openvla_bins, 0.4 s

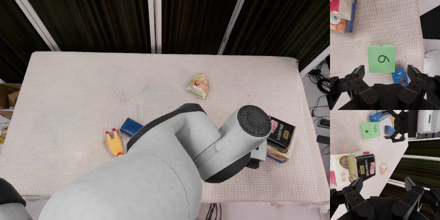R 433 60 635, -76 -17 63, -45 -55 -70, 85. L 167 150 734, -1 40 92, -22 89 -39, 85. Camera 852, 2 -38 -93

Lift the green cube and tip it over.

128 128 128 128 128 128 255 128 128 128 128 128 128 255
